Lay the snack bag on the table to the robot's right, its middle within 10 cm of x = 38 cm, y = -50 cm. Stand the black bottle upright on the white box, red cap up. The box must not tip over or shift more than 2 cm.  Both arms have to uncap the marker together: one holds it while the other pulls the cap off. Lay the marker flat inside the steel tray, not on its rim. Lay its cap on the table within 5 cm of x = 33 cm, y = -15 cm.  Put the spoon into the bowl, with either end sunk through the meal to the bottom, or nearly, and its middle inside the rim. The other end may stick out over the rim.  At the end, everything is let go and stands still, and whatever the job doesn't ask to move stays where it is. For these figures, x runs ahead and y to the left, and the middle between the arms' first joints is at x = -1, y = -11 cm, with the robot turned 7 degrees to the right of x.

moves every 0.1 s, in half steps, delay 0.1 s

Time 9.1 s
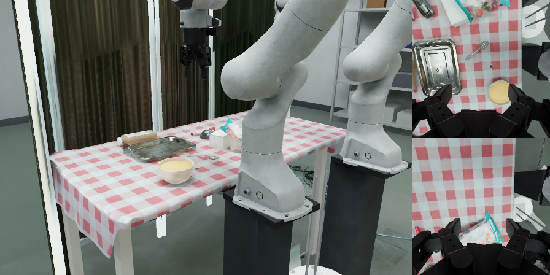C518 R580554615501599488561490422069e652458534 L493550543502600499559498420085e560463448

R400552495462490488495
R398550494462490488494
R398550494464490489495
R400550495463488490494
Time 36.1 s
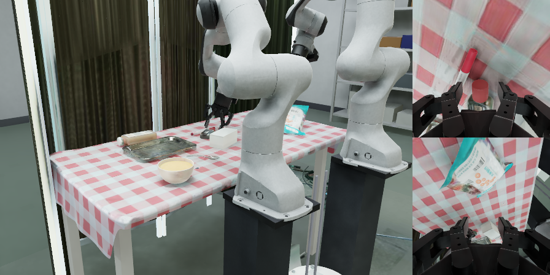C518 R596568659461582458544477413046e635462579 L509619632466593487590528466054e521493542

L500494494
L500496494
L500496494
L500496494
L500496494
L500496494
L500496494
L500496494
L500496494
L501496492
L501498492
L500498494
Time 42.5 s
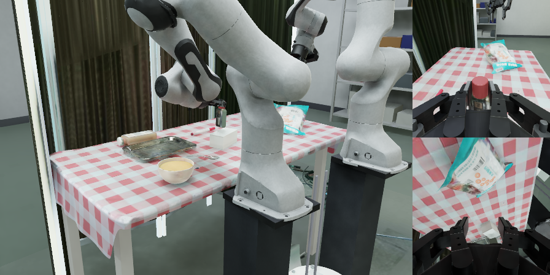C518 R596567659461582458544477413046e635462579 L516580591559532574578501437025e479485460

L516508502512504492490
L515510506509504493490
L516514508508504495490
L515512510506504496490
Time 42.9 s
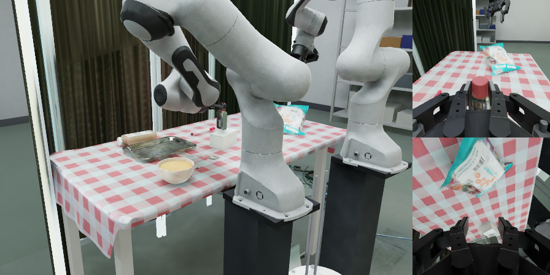C518 R596567659461582458544477413046e635462579 L516582590561527575578501437025e476490458

L513510511506504496490
L508508512506504496490
L506506513508502496490
L503502514508502496490
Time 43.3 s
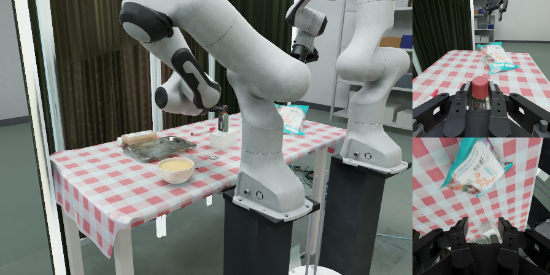C518 R596567659461582458544477413046e635462579 L518585589562527574577500436025e475491459

L503498514508502496490
L503498516508502496490
L503496516508502496490
L503496516508500496490
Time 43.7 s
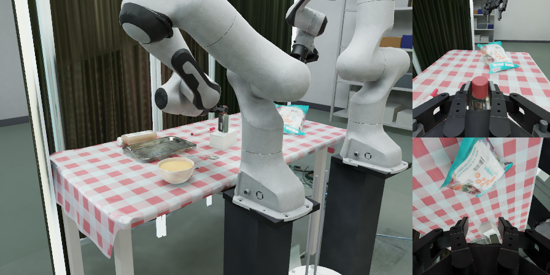C518 R596567659461582458544477413046e635462579 L518585589562527574577501436025e474492459

L503496514506500496490
L502498511
L502498507
hold
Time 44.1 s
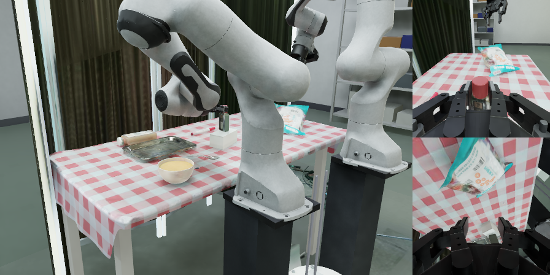C518 R596567659461582458544477413046e635462579 L518585591562524574576501435025e473494459

hold
L499502497
L498502495
L498502495
L498502495
L498502495
L498502495
L498502495
L500502496
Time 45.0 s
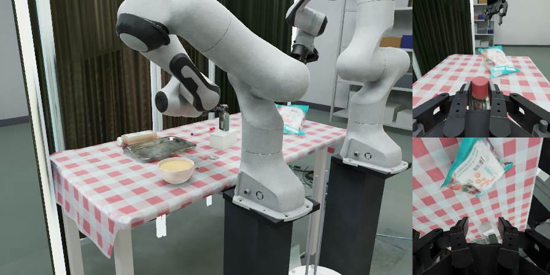C518 R596567659461582458544477413046e635462579 L518584591563523575577501436025e472495459

L500502496
hold
hold
hold
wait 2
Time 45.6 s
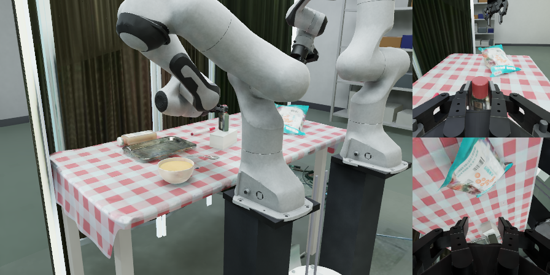C518 R596567659461582458544477413046e635462579 L518585591562523575577502436025e472495459

L503500497
L503500497
L503498497
hold
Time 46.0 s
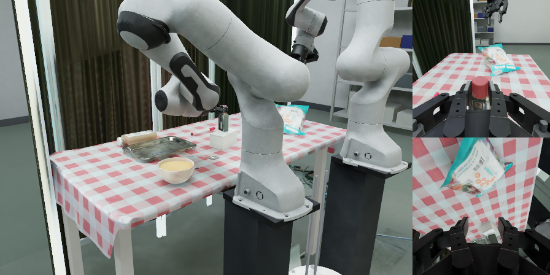C518 R596567659461582458544477413046e635462579 L518585591562524575576502436025e472494459

hold
hold
hold
hold
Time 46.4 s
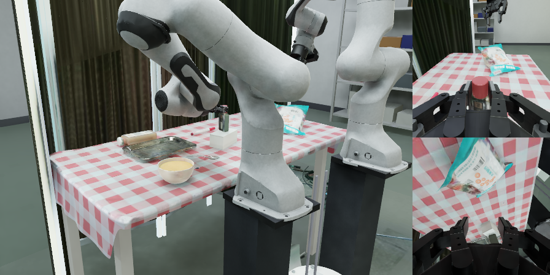C518 R596567659461582458544477413046e635462579 L518585591562524575576502436025e472494459

hold
L501498503501500498539
L501500503501500498539
L499500502501500498539
L501500503501500498528
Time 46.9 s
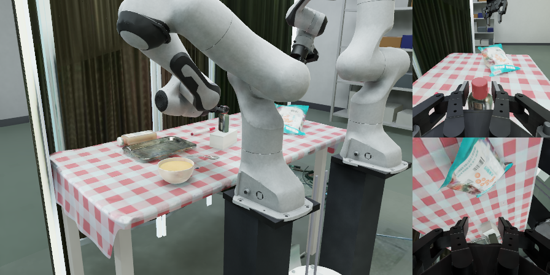C518 R596567659461582458544477413046e635462579 L518585591562524575576502436042e472494459

L499500502501500498516
hold
hold
hold
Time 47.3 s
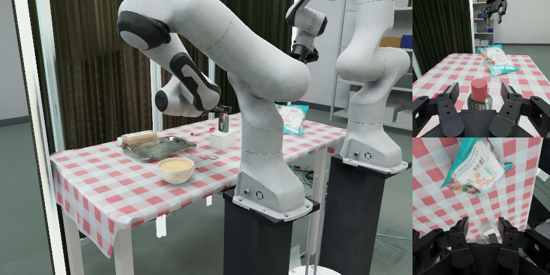C518 R596567659461582458544477413046e635462579 L518585591562524574576502435064e472494459

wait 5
L494496498
L490492492
L477486476
L463480461
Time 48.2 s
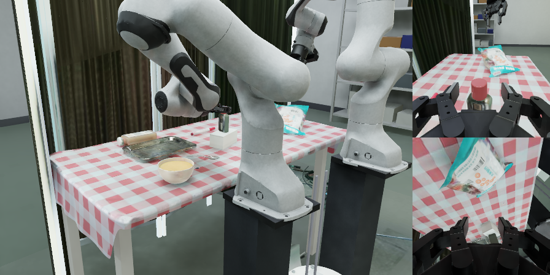C518 R596567659461582458544477413046e635462579 L518584590563522575576501436064e473494458

L448476451495500507500
L442478444489502511500
L446488461480504518495
L452502480472506524495
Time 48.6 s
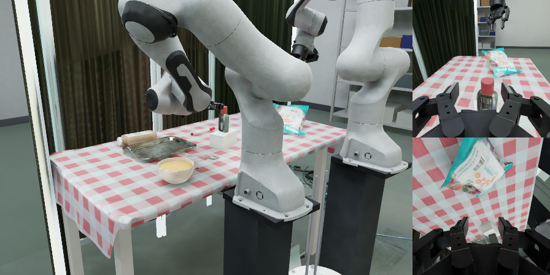C518 R596567659461582458544477413046e635462579 L509580586561522576578501437064e478489454

L459516512462508533492
L458522538458508538500
L452526559454508543495
L446530570453508546500
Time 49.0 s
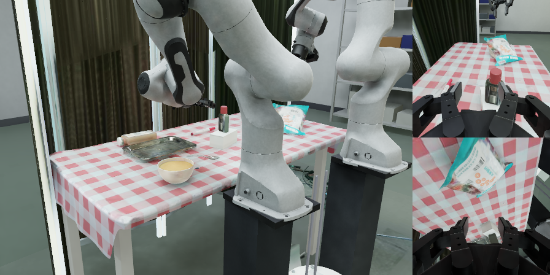C518 R596567659461582458544477413046e635462579 L502580587559538571577500436056e486479459

L443532573452506548495
L437532571452506548500
L432528568454504549495
L430524568457504548500
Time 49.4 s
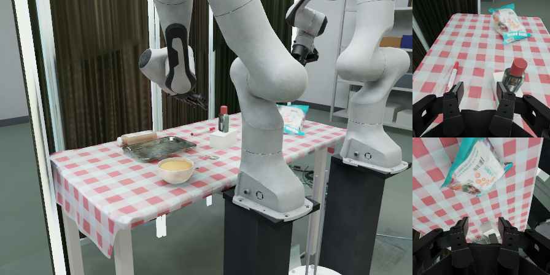C518 R596567659461582458544477413046e635462579 L495584597553564556574499432051e494470479

L429518570459502547500
L432516573462502544500
L436518574465502542495
L440520574466502539495
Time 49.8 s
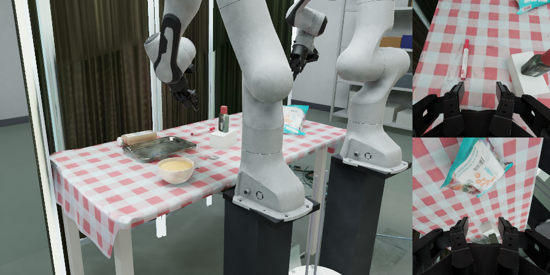C518 R596567659461582458544477413046e635462579 L487587604540583540572499431049e501468493

L462530573471502532500
L483540575474502524500
L512554571482502513500
L529564564490502505500
